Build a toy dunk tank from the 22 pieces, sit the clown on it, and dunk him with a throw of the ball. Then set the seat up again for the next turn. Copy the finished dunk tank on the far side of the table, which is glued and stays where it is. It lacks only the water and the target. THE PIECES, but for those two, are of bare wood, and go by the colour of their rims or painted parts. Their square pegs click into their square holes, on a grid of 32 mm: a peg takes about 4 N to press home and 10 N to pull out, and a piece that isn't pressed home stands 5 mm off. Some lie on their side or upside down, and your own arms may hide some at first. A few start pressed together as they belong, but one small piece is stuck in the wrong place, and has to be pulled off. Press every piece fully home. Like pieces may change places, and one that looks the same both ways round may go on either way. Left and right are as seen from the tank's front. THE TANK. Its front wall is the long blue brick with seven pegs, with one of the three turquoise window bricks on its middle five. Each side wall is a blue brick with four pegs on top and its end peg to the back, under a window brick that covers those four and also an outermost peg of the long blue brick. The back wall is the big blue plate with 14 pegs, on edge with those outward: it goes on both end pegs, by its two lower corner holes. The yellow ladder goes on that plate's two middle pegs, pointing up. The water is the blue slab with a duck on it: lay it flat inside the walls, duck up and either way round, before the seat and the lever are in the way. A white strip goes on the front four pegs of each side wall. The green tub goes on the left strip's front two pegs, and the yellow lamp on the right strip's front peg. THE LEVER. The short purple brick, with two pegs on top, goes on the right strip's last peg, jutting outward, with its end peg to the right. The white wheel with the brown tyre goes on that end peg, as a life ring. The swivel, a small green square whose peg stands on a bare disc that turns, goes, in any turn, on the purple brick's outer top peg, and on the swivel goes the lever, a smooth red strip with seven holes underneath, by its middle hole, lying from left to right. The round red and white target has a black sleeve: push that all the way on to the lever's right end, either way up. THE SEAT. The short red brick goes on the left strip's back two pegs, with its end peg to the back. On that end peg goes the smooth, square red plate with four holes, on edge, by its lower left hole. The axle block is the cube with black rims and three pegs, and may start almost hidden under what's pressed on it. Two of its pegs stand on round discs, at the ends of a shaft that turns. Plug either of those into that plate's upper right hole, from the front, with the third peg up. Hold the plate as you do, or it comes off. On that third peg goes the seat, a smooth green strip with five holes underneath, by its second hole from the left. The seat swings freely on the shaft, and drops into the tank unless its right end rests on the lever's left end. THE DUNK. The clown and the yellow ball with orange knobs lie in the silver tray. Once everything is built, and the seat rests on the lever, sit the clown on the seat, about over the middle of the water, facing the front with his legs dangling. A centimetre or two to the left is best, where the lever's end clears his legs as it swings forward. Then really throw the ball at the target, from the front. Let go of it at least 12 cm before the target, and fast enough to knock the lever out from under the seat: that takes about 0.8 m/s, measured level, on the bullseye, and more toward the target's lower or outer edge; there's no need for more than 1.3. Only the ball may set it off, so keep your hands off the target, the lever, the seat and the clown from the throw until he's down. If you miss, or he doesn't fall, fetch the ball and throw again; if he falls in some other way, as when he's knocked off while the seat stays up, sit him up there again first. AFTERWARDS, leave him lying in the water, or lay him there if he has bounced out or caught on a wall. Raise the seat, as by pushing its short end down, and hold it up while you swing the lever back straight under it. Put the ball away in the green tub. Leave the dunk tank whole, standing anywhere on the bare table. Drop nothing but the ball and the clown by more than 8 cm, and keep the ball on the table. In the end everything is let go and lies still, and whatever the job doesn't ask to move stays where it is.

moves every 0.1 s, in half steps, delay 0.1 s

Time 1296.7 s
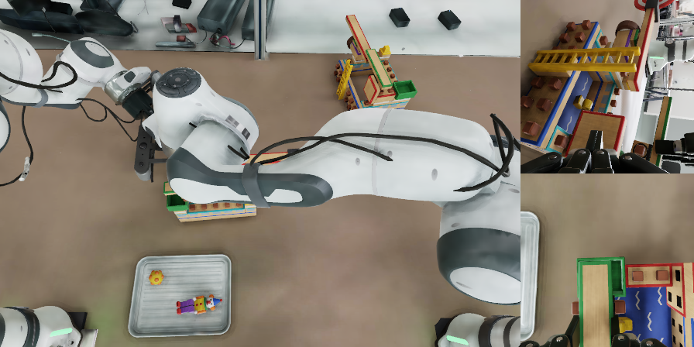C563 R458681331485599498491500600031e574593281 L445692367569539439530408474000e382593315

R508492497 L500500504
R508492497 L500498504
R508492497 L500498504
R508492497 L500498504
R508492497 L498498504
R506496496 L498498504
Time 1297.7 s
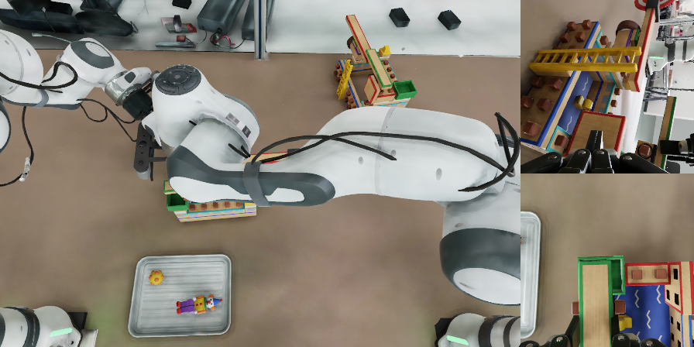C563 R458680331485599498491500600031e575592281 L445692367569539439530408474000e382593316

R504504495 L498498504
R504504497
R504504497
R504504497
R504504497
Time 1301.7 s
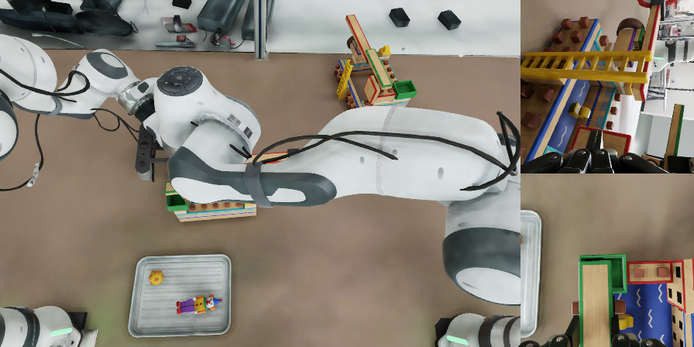C563 R459680331485599498491501600031e575591281 L452697363569538438529407476000e384594316

L501500485
L500500487
L500500487
L499498484
L500498482
L500498482
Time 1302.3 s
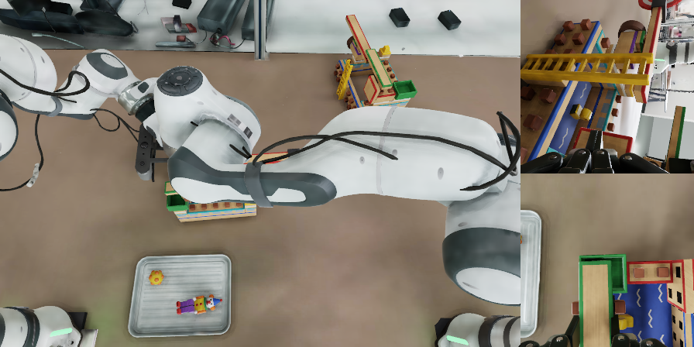C563 R459680331485599498491501600031e575591281 L453697363569538439529408475000e384594316

L498498481
L497500483
L496500485
L496502485
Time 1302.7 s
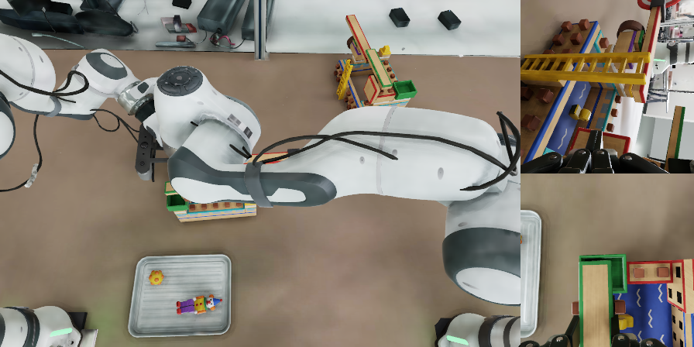C563 R459680331485599498491501600031e575591281 L453697363569539439530408475000e385593315

L496502485
R497504521504496502490 L498502486
R493508541507490503490 L497502488
R491512560512486503490 L497502488
R488516572515484505490 L497502488
R485516559514488502490 L497502488
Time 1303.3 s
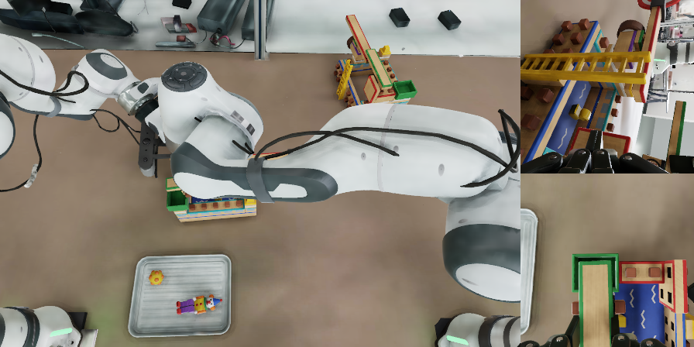C563 R459680334483599499488499599031e576592282 L453697362569539439530408475000e385593315

R483518558514488502490 L497502488
R481516558515486501490 L497500488
R480516559515486501490 L498498490
R481514553513490500490 L498498495
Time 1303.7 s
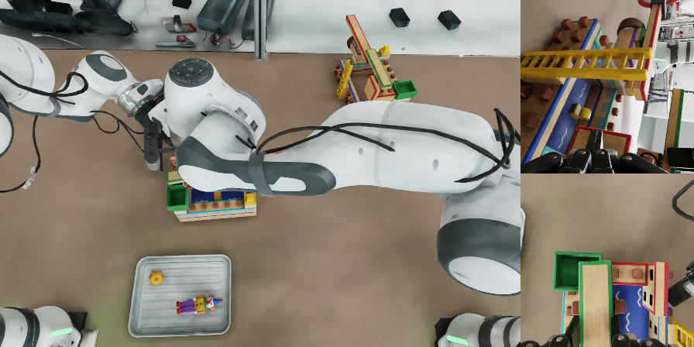C563 R459681340481598501483495599031e576593284 L453697361569539439529408474000e385592314

R483520545512492499490
R484524537512494499490
R486526533510494498490
R488524530510496498490
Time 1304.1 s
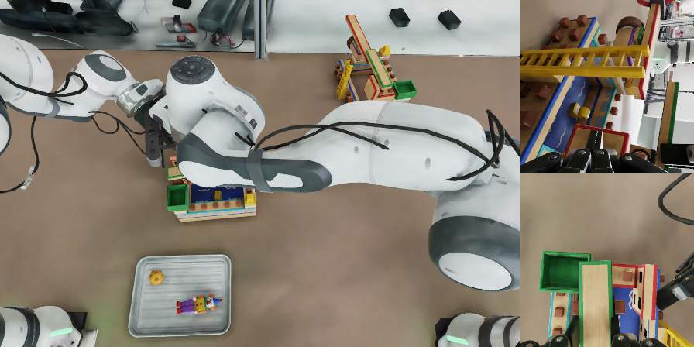C563 R458683343480598502482494598031e575596285 L453697361569539440529408474000e385591314

R488522530510496498490
R489520528510496498490
R489520528511496496490
R491522529511496496490
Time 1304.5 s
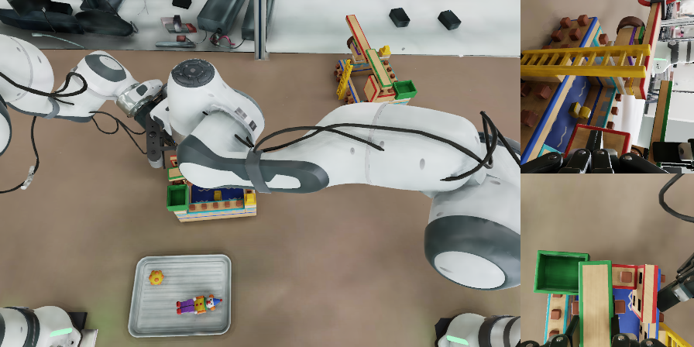C563 R458685344480598502482494598031e574597285 L453697361569540440530408474000e385591314

R489518528510496498490
R490514526510496498490
R490512526510496498490
R491510524510496498490
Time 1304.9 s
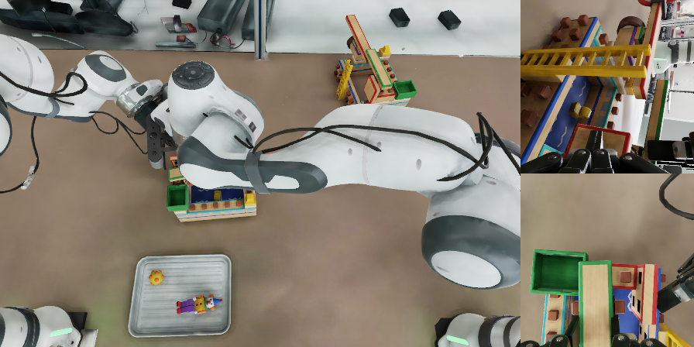C563 R458686344481598502482494598031e574598286 L452697361569540440530408474000e385591314

R491508524510496498490
R491508524510496498490
R491508524510496498490
R491510524510496498490
R491510524510496498490
R490508520508496497490
R490506517507496499490
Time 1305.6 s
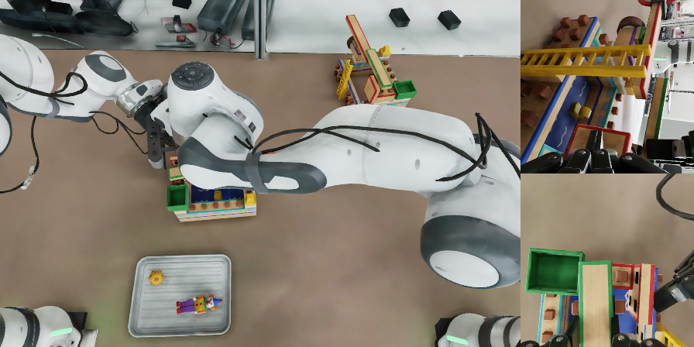C563 R458687345481598504481493598031e574598286 L452697361569540440530408474000e385591314

R490504515507496499490
R491504514507496499490
R492504512507496499490
R492504512505496498490
R492506512505498498490
R492506512505498498490
R492506512505498498490
R492504512505498498490
R492504512505498498490
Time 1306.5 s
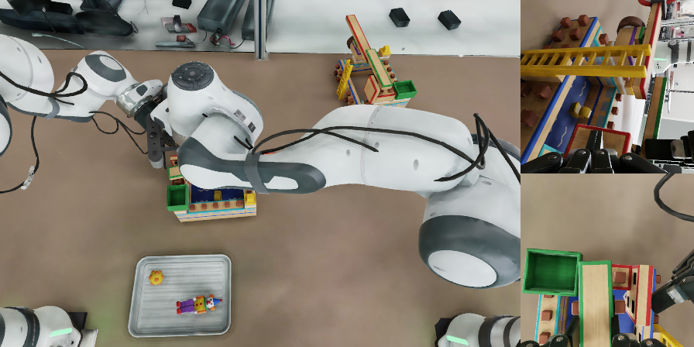C563 R457687346481598504481492598031e574599286 L453697361569540440530408474000e385591314

R494504508505498498490
R495504506
R496504505
R496502505
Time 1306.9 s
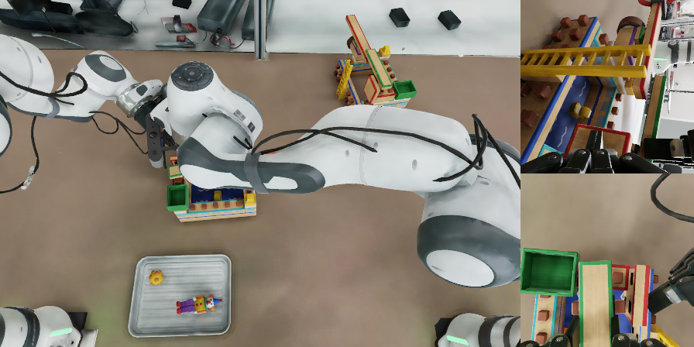C563 R457687347481598505480491598031e573600286 L453697361569540440530408474000e385591314

R494502504
R494502504
R494502504
R496502505
R496502505
R496504505
R496504505
R496502505
R496502505
R496502503
R496502503
R496502509 L500500496498502499500
R497502516505500498490 L499498493
R496502522507500499490 L499498488496502500500
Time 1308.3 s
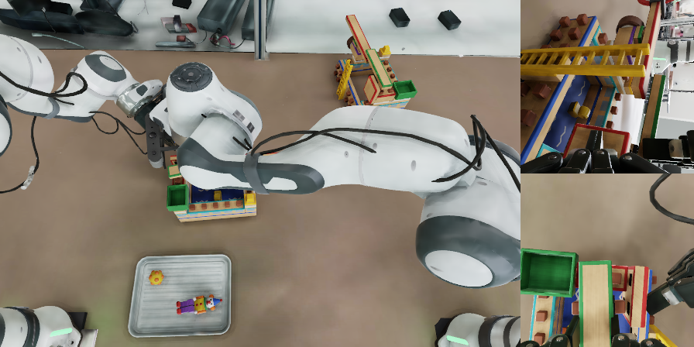C563 R457687347481598506480490597031e573600286 L453697361569539439529408474000e385591314

R497502525507500499490 L498498486
R497502521505500498490 L498498486
R497500521505500498490 L498498486
R501504521505500498490 L498498486
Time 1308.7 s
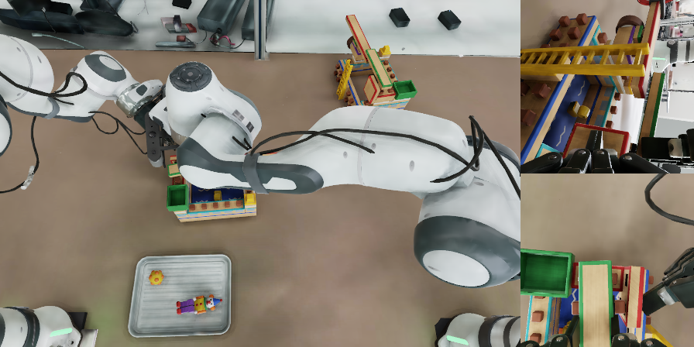C563 R457687348481598506480490597031e573601286 L452697361569539439529408474000e385591314

R506506520506500496490 L498498486
R509508522506500496490 L498498486
R512512521504500495490 L498498486
R516514523504500495490 L498498486
R519514525504500495490 L498498486
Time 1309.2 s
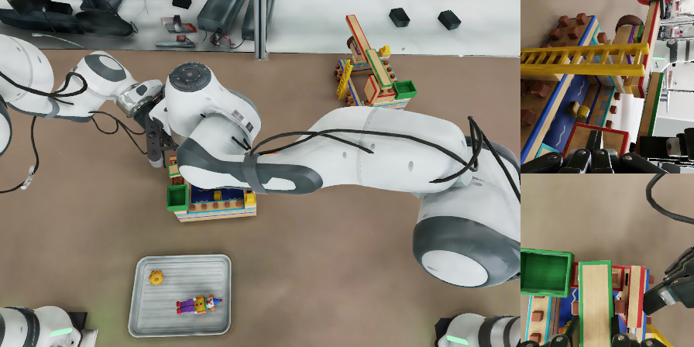C563 R457688348481598506480490597031e573601286 L452696360569539439529408474000e385591314

R517510524504500495490 L499500488
R517510524504500495490 L499500488
R515508525503504495490 L499500488
R514508527500508496490 L499500488
R511506528497510496490 L499500488
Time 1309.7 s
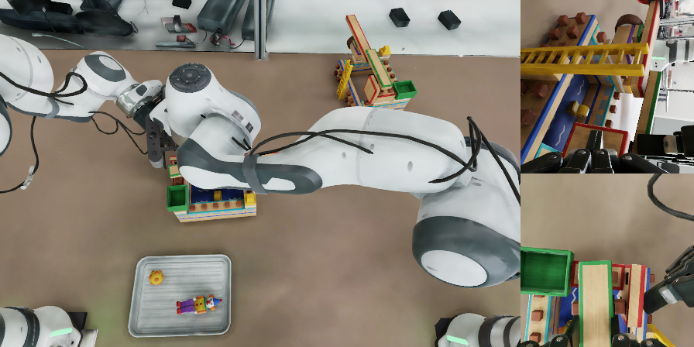C563 R457688348482598506480490597031e572601286 L452696360569539439529408475000e385591314

R508506524495514497490 L500500491
R508504526493516497490 L499502493
R506504525490518497490 L499502493
R506504525490518497490 L499502493
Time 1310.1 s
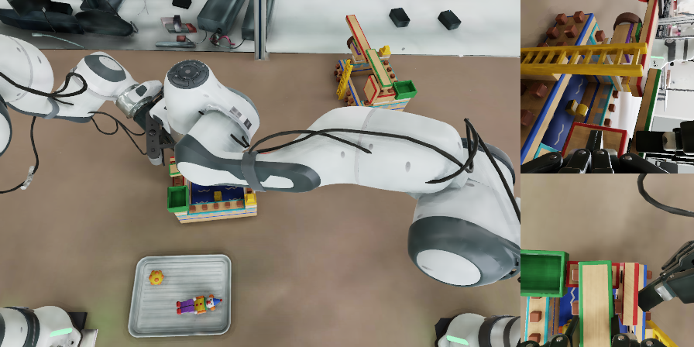C563 R457688349483598505482492598031e572603287 L452696360569538438529408475000e385591314

R506504525490518497490 L499502493
R503502526494514499490 L499502493
R501500525496510500490 L499502493
R499500524497508501490 L499502493
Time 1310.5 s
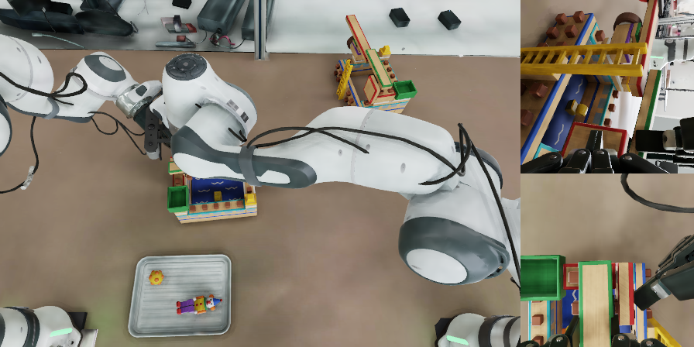C563 R457688349484599502488496599031e571607288 L452696360569538438529408475000e385591314

R498498523498508504490 L501502494
R498498523501506503490 L501502494
R499500520501506503490 L500502496
R499500520501506503490 L501502494
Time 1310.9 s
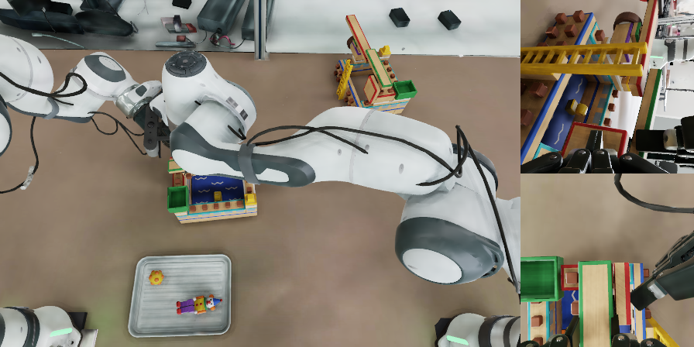C563 R456687350483599501489497599031e570609288 L452696359569538438529407475000e385591314

R499500520501506503490 L501502494
R499500520501506503490 L501502494
R499500520 L500502496
R499500520 L500502496
R499500520 L501502494
R499500520 L501502494
R499500520 L501502494
R499500520 L501502494
R499500520 L501502494
R499500520 L501502494
R499498526 L501500489499502502500
R499498530 L501500485497504501500
R500498538505502503490 L501500480
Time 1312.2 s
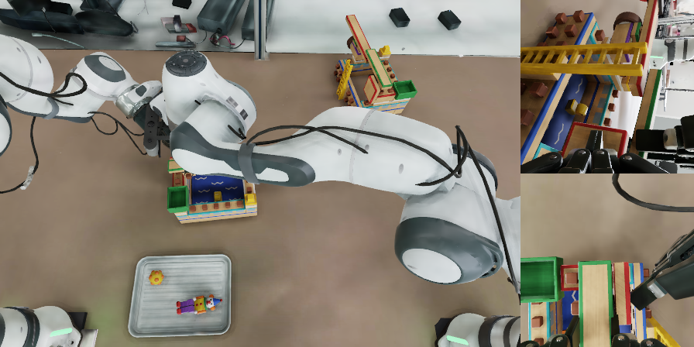C563 R456687350483599501490497599031e570609288 L452696359569538438529407475000e385591314

R500496542507502503490 L500500478496506500500
R499496548510502503490 L500498473496506500500
R498496555510502503490 L500498469496508500500
R498496555510502503490 L500498469496508500500
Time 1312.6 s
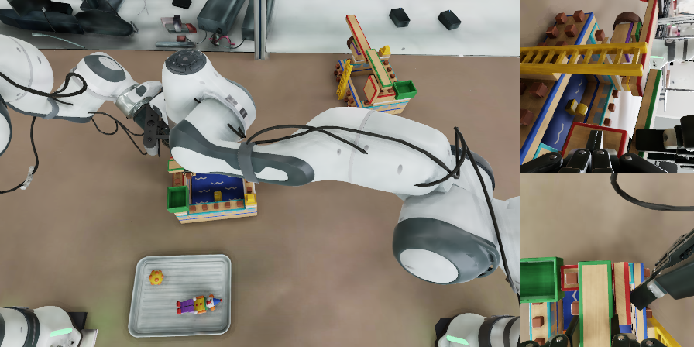C563 R456687350484599500490498600031e570610288 L452696359569538438529407475000e385591314

R499496553512502503490 L500498469496508500500
R499496553512502503490 L500498469496508500500
R499496553511500505490 L500498467496508500500
R499496544509500504490 L501500476496506500500
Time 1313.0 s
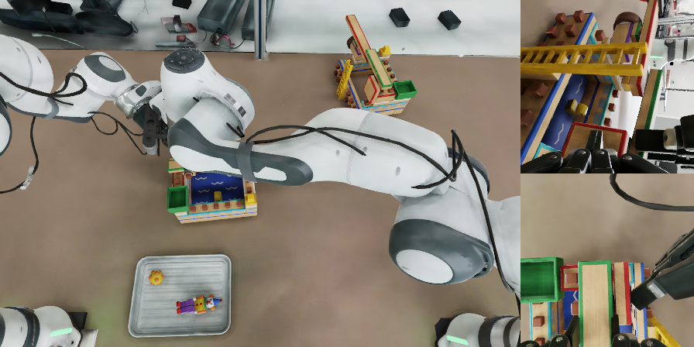C563 R456687350484599499491499600031e569612288 L452696359569538438529407475000e385591314

R500498538507500503490 L501500480
R500498531505500503490 L501500485497504501500
R500498531505500503490 L501500485
R499498526 L501500489
R499500520503498504490 L500502496499502502500
R500500513501498503490 L502502501
R500500509 L501502503502500501500
R500500509
R499500511
R499500511
R499500511
R499500511
R499500511
R499500511
R499500511
R499500511
R499500511
R500500509
R500500509
R500500509
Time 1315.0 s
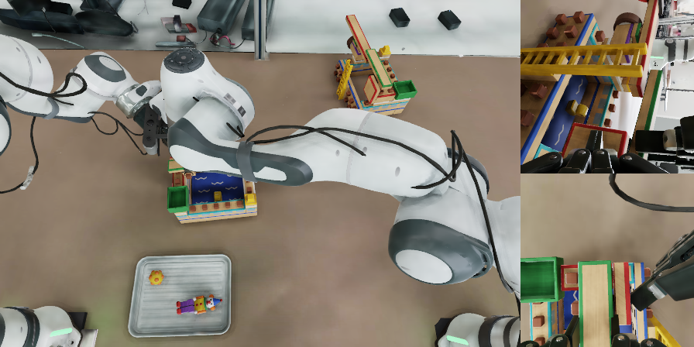C563 R456687350484599499490499600031e569612288 L452696360569538439529408475000e385591314

R500500509
R501502507498498504490
R500504504497498507490 L498500499
R501504503497500507490
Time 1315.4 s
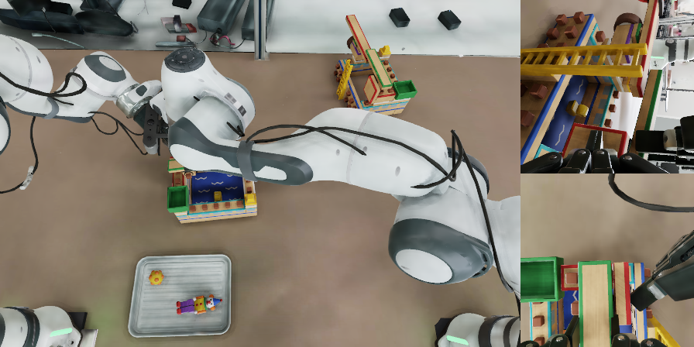C563 R456687350484599499490500600031e569612289 L452696360569538439529408474000e384591314

R501506498497500510490
R500504500501500503490
R500500500505500494490 L500500496
R501500498505500494524 L500500496
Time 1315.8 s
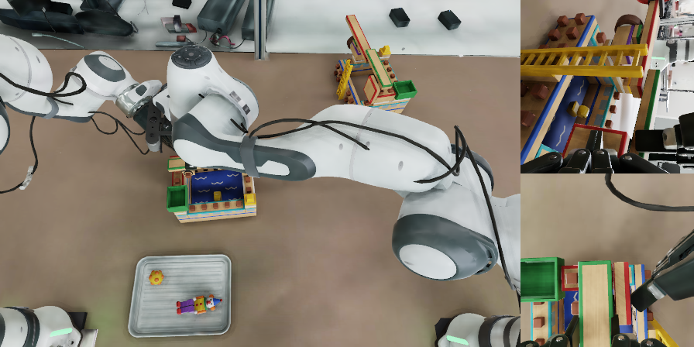C563 R456687351481598497490501600031e570611290 L452696360569539439529408474000e384591314

R501500498505500494524 L500500496
R501500498505500494524 L500500496
R500500496504500495516
R495502487503498495500
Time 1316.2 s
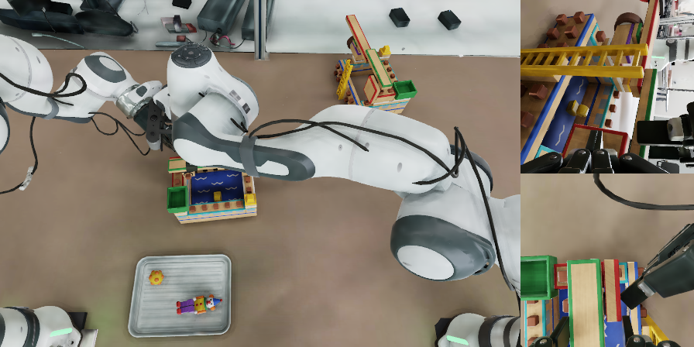C563 R457687353482598499491500600053e570611289 L452696359569539439529408474000e384591314

R495504482501498494500e491510491
R495504482
R497504483501498494500
R497504483
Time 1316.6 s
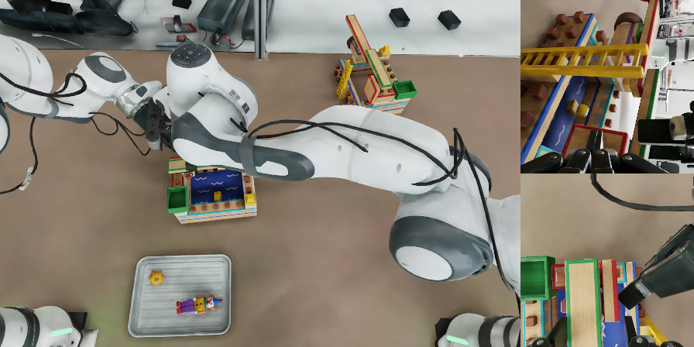C563 R456687353482598499491499600055e570612289 L452696359569539439529408475000e384591314

R498504481
R500504482
R500504482
R500504482
R500504482
R500504482
R500504482
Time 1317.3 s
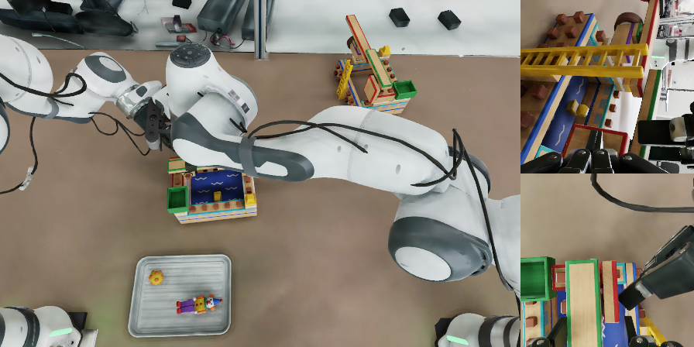C563 R456687353482598499491499600055e570612289 L452696359569539439529408475000e384591314

R500504482
R501502485
R500500491
hold
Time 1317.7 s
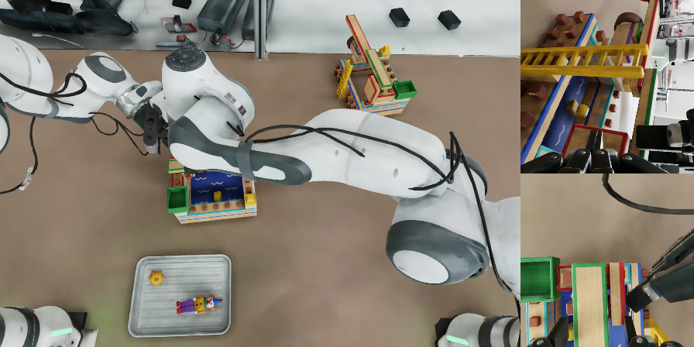C563 R456688351484599499489499599055e569613289 L452696359569539439529408475000e384591314

hold
hold
hold
hold
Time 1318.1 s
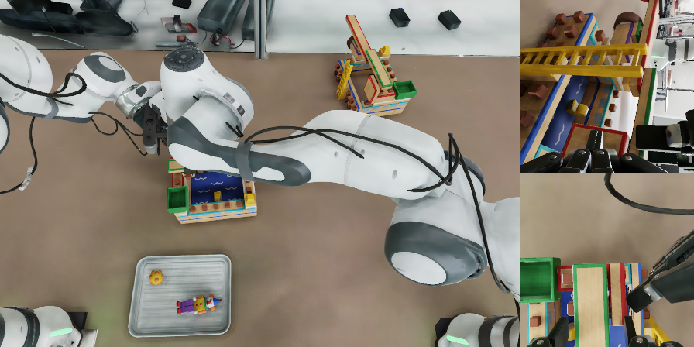C563 R456688351484599499489499599055e569614288 L452696359569538439529408475000e384591314

hold
hold
hold
hold
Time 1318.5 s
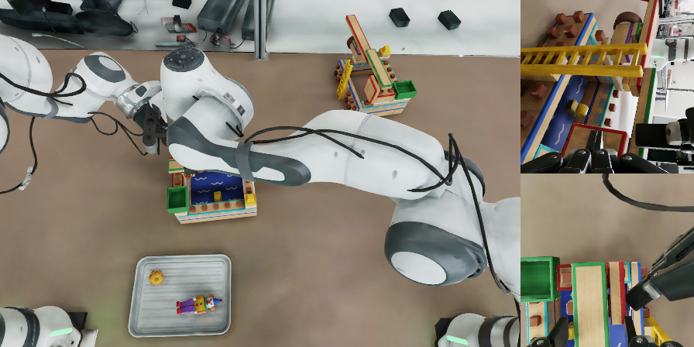C563 R456688351484599499490499600055e569614288 L452696359569538439529408475000e384591314

R504476497
R508452497
R537428507500502500500
R565412512498504499500
R613424523497510496500 L482490518
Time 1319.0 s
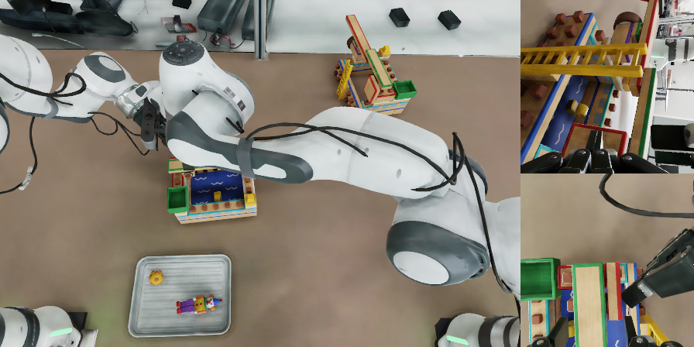C563 R456682352484599500491498600055e570611289 L452696359569538439529408475000e384590314

R652446531495514493500 L466480535
R674468530493518492500 L455444538503502504500
R683482526493522492500 L451412537505506509500
R681488521492524494500 L475382501511514519500
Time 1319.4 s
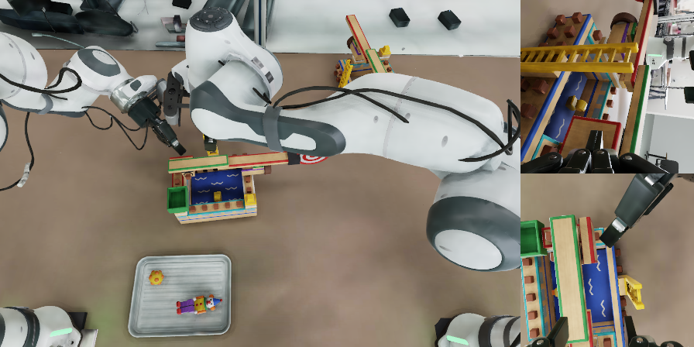C563 R474674361487599502498498600055e579596290 L448692362568539438529408474000e384589313

R678490517492528494500 L500364467517520528500
R676488516492530494500 L531382417524526538540
R674486517493532497500 L550408378527530544540
R668486519494532499500 L561452345529534545540
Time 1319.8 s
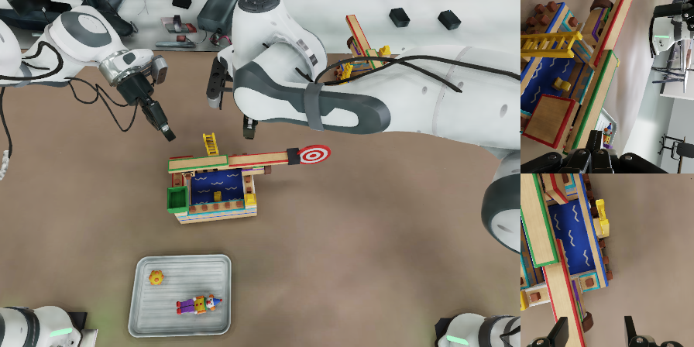C563 R499672369494600502510499599055e591583289 L447672358554552434537415463006e384579303

R668486521494532499500 L563486333529534545540
R666486520494530499500 L558508328529534545540
R664486519496530500500 L554518333531534546531
R651486515495526502500 L551518338531536546519
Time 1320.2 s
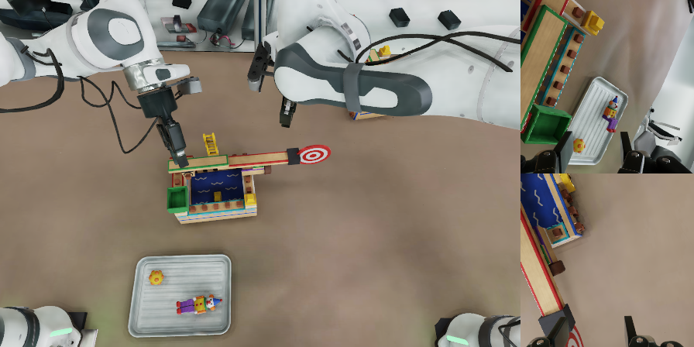C563 R524670377500600502525498597055e600575287 L458667334524571434546432444053e390566285

R639488511496524503500 L550516344533536547507
R615490505496518505500 L553512348533538547500
R598490500497514507500 L555512353531538546500
R573492495497510507500 L559516355531540546500
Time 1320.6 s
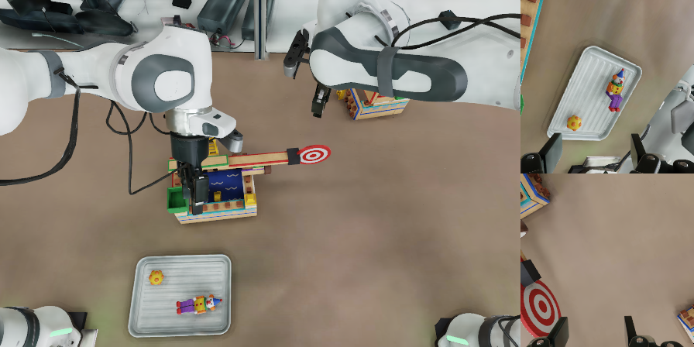C563 R544669383504600502535497594055e606571286 L466667308490582443547454425066e394561272

R555494491496506509500 L558522357529540545500
R534496485497502510500 L557550372527540546500
R518498480497500510500 L561580387524540547500
R510498478497498510500 L560624416519536544500
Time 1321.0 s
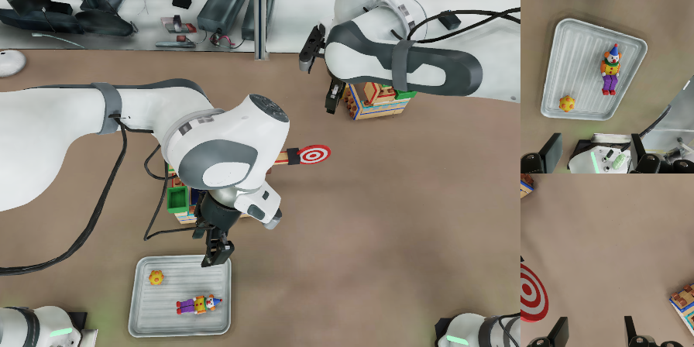C563 R552668385505600501539497592055e608569285 L472670284458583463537479409066e402563266

R508498479497498510500 L558656435515530543500e659622548
R507496481497498510500 L551668454509524536500e650632548
R507496481497498510500 L547664463505518531500
R507496481497500510500 L528634474501510521500
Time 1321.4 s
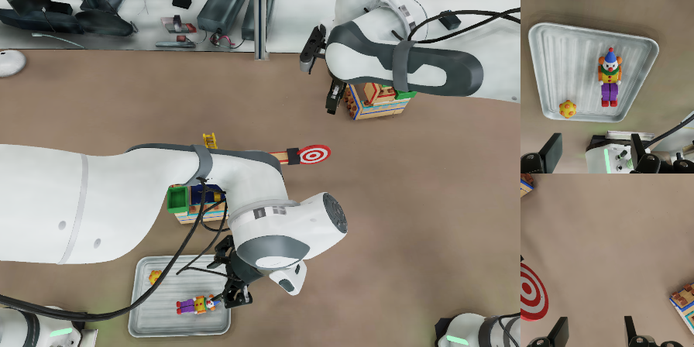C563 R552668385505600501539497592055e609569285 L476689272436575482523495403066e419574268

R507496481497500510500 L510604478501506512500
R507496481497500510500 L500568487
R507496481497500510500 L497544492
R507496481497500510500 L503524495
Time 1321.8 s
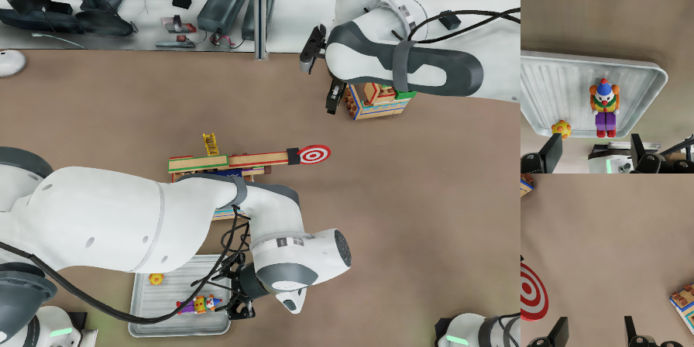C563 R552668385504600501539497592055e609569285 L475705269429569485519498402066e430585270

R509498482497498510500 L504518495
R510500483497498505500 L504516495
R508504488 L505516494
R503506493 L505516494
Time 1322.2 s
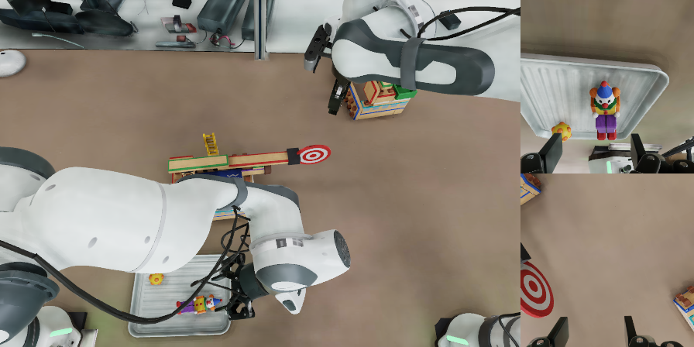C563 R552667383501600501539499592055e610567283 L475705269429569485519498402066e430585270

R500508496 L505516494
R499508497 L505516494
R499508497 L505516494
R499506497 L503514495
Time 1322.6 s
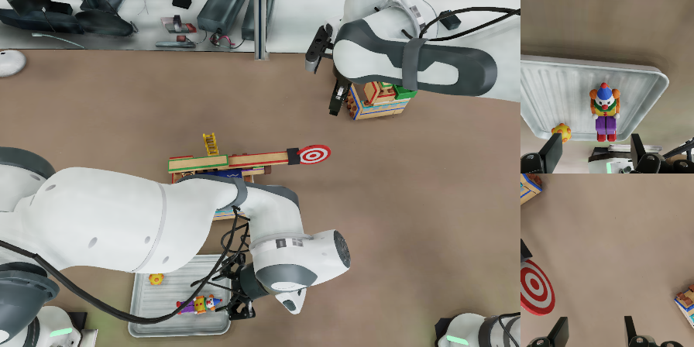C563 R553667383501600500538499592055e610567283 L475706269430569485519498402066e430585270

R499506497 L501510494
R500506500 L500506496
R500504500
R500504500
